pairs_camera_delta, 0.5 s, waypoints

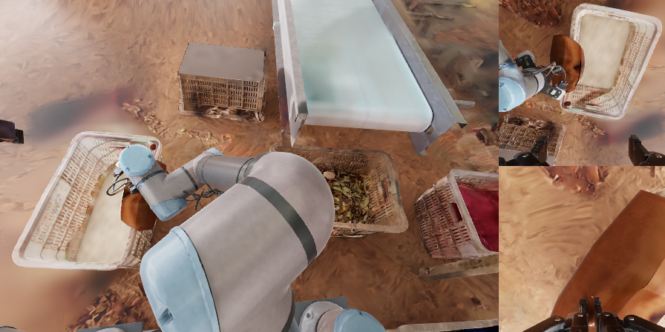R -345 75 834, -26 29 92, -85 39 -36, 9. L -431 -44 390, -11 3 99, -99 9 -11, 88. Camera 1102, 6 -51 -86

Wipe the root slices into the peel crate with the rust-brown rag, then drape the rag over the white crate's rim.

R: position x=+6 y=+5 z=+6 rotation rx=+1.9 ry=+0.1 rz=+0.1 grip=-9 | L: grip=+1
